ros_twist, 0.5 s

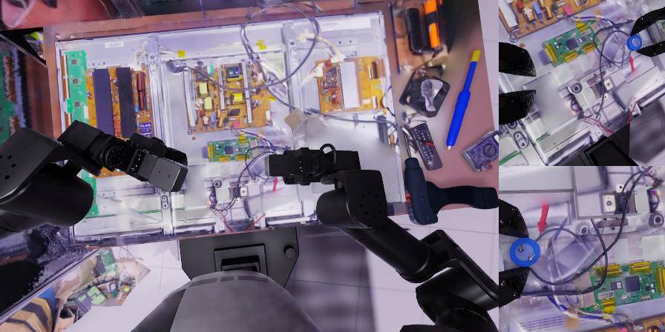R 274 -181 15, 2 25 -97, 100 -9 0, 39. L 300 93 133, -17 -30 -94, -87 50 0, 17. Camera 273 -61 760, 2 -2 -100, -11 -99 2

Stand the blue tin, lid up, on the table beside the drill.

right_twist: {linear: {x: -0.001, y: 0.001, z: 0.025}, angular: {x: 0.00, y: 0.00, z: 0.00}}
right_gripper: {position: 0.000}
left_twist: {linear: {x: 0.000, y: 0.000, z: 0.000}, angular: {x: 0.00, y: 0.00, z: 0.00}}
left_gripper: {position: 0.018}
